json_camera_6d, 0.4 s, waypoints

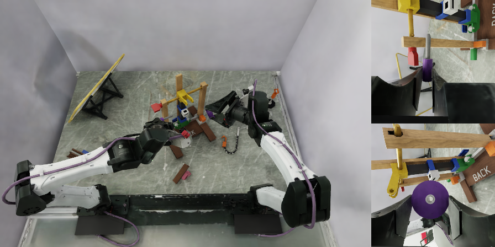R 102 -47 878, -69 -35 64, 39 56 73, 60. L -97 -4 814, 31 -52 79, 21 85 48, 16. Camera 963, 1 -51 -86
{"right": {"position": [0.102, -0.047, 0.878], "rotation": [0.613, -0.752, 0.243, 0.394, 0.557, 0.731], "gripper": 0.060}, "left": {"position": [-0.097, -0.004, 0.814], "rotation": [0.929, -0.016, -0.371, 0.207, 0.852, 0.481], "gripper": 0.016}}

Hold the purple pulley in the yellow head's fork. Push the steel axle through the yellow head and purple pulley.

{"right": {"position": [0.076, -0.044, 0.795], "rotation": [0.511, -0.725, 0.462, 0.180, 0.616, 0.767], "gripper": 0.019}, "left": {"position": [-0.079, -0.032, 0.796], "rotation": [0.923, -0.014, -0.384, 0.240, 0.800, 0.549], "gripper": 0.000}}
